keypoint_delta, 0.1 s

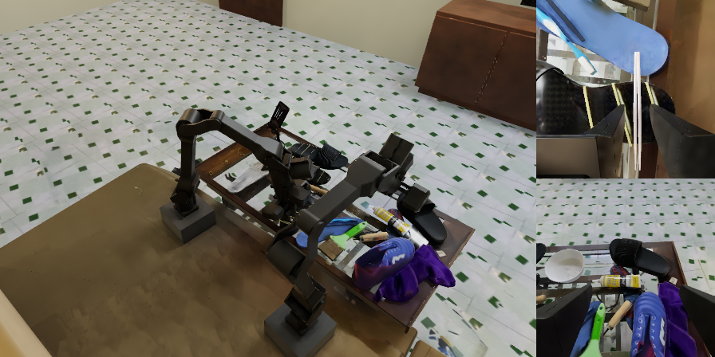R 346 674 701, 54 65 53, 69 1 -72, 79. L 76 894 786, 25 95 -20, -59 -1 -81, 23. Camera 955, 0 68 73, 100 0 0

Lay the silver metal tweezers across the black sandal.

R500500500503500497497500504 L500488500497500496502500504
